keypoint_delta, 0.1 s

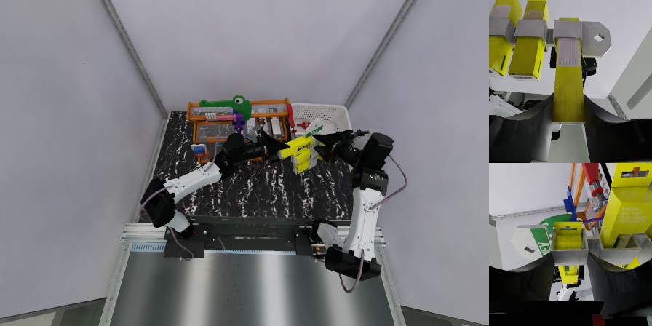R 259 578 415, -51 25 82, 15 97 -21, 47. L 145 582 381, 97 -8 22, -13 -96 23, 37. Camera 975, -1 87 49, 100 1 0

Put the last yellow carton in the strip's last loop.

R495500499514546494500457512 L499498500499506498498486504
